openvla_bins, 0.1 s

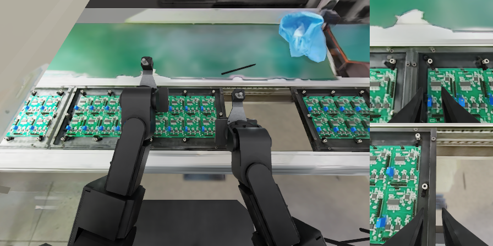R 126 7 497, -2 -19 98, 100 0 1, 25. L -94 -76 517, 1 -17 99, 100 0 -1, 25. Base. Camera 431, 0 -50 -86

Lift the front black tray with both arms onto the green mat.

129 128 128 128 127 127 63 128 128 128 128 128 128 62 128 128 128
